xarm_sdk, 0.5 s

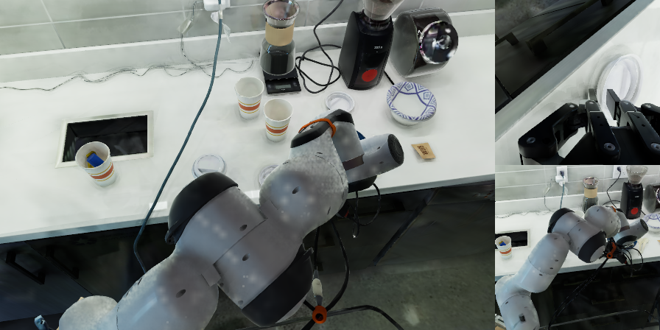R 607 -76 19, -7 60 -80, -8 79 60, 16. Camera 60 -225 972, 48 25 -84, 47 -88 0
arm.set_servo_cartesian([606.8, -76.1, 18.8, 142.9, -0.3, -173.7])
arm.set_gripper_position(157)

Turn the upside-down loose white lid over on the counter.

arm.set_servo_cartesian([602.2, -77.6, 27.1, 142.8, -0.4, -175.8])
arm.set_gripper_position(0)
